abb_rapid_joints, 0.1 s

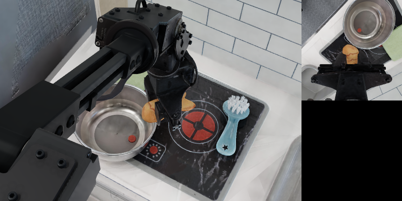R joints 8 1 27 -2 59 47, 273 35 107, 2 0 -100, 62 79 1, 23. Camera -5 -124 611, 46 29 -84, 53 -85 0
MoveAbsJ [8.1,1.4,27.4,-1.9,59.3,46.7], vmax, fine, tool0;
g_MoveTo 22.8;

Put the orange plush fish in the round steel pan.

MoveAbsJ [19.1,1.0,29.7,-2.3,58.3,55.8], vmax, fine, tool0;
g_MoveTo 10.5;
